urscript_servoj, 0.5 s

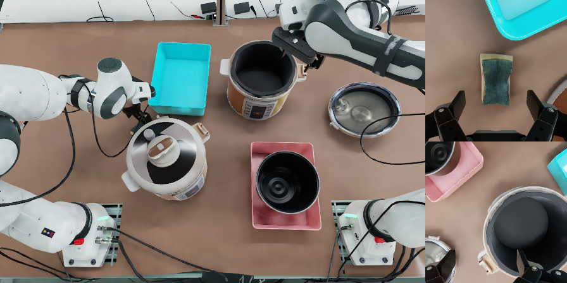R joints 22 -3 13 -109 0 106 -104, 453 -215 373, 0 0 -100, 66 75 0, 83. L joints -23 8 0 -146 1 148 6, 400 356 72, -8 4 -100, -51 -86 0, 84. Camera -35 32 1047, 33 1 -94, -1 -100 -2
servoj([0.3797, -0.0609, 0.2250, -1.9057, -0.0083, 1.8502, -1.8131]) # right
rq_move(16) # right
servoj([-0.3987, 0.1373, 0.0083, -2.5404, 0.0226, 2.5895, 0.1120]) # left
rq_move(14) # left

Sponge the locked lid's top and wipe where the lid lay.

servoj([0.3797, -0.0610, 0.2250, -1.9076, -0.0086, 1.8515, -1.8132]) # right
rq_move(14) # right
servoj([-0.4039, 0.1319, 0.0131, -2.5468, 0.0092, 2.5993, 0.0054]) # left
rq_move(13) # left
